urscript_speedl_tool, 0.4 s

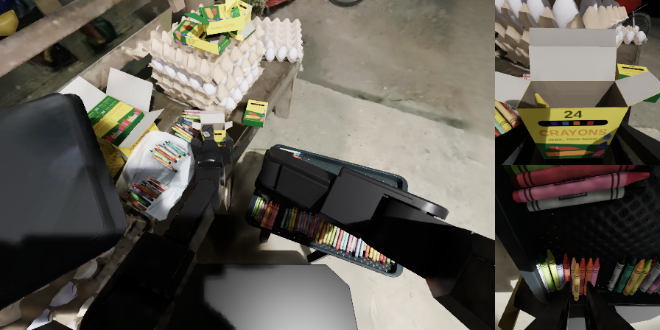R 81 632 247, -2 97 -23, 92 -7 -38, 17. L -96 540 416, -3 24 97, 100 0 3, 70. Base. Camera 596, 1 86 50, 100 -1 0

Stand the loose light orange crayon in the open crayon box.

speedl(in_tool([0.013, -0.009, 0.017, 0.01, 0.02, -0.01]), a=5) # right
rq_move(211) # right
speedl(in_tool([0.000, 0.000, 0.000, 0.00, 0.00, 0.00]), a=5) # left
rq_move(91) # left
set_base([0.000, 0.000, 0.000])
